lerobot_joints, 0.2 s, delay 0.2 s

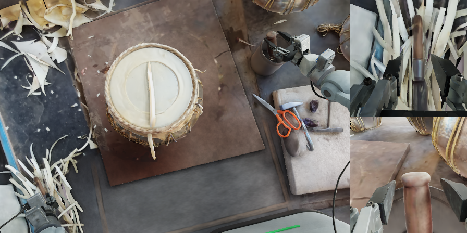R joints -27 56 -39 55 60 12 1, 687 -211 175, 86 31 -40, 34 -94 0, 58. L joints 76 -36 -23 -51 -51 16 0, 315 776 79, 44 43 -79, 33 -89 -30, 35. Camera 339 254 1081, 15 -4 -99, -24 -97 0
{"right_j1.pos": -27.3, "right_j2.pos": 55.6, "right_j3.pos": -39.1, "right_j4.pos": 55.0, "right_j5.pos": 60.1, "right_j6.pos": 12.5, "right_j7.pos": 0.7, "right_grip.pos": 57, "left_j1.pos": 75.8, "left_j2.pos": -35.7, "left_j3.pos": -23.1, "left_j4.pos": -51.5, "left_j5.pos": -50.6, "left_j6.pos": 15.6, "left_j7.pos": 0.1, "left_grip.pos": 34}

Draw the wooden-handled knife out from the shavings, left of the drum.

{"right_j1.pos": -30.4, "right_j2.pos": 48.2, "right_j3.pos": -38.8, "right_j4.pos": 66.7, "right_j5.pos": 60.4, "right_j6.pos": 11.6, "right_j7.pos": 4.9, "right_grip.pos": 60, "left_j1.pos": 62.7, "left_j2.pos": -40.9, "left_j3.pos": -16.4, "left_j4.pos": -33.8, "left_j5.pos": -44.1, "left_j6.pos": 9.4, "left_j7.pos": 6.4, "left_grip.pos": 35}
